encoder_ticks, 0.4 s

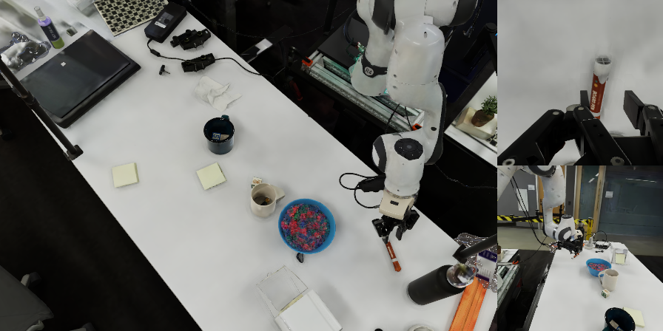R joints 20 33 14 -133 -15 188 -9, 463 384 47, 24 34 -91, -82 58 0, 41. Camera 1008 279 1188, -35 -30 -89, -66 75 0
2272,2426,2211,537,1876,4191,1947,41

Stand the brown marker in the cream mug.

2289,2460,2192,549,1878,4222,1946,40
